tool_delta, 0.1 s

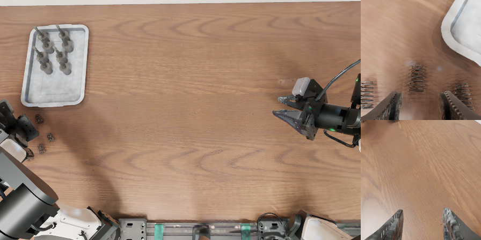R 225 676 259, -76 51 40, 48 2 88, 37. L -498 846 273, -34 75 56, 86 -1 52, 31. Camera 888, -2 95 32, 100 2 0

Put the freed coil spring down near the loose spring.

R500500500500500500499 L503550444484511513501
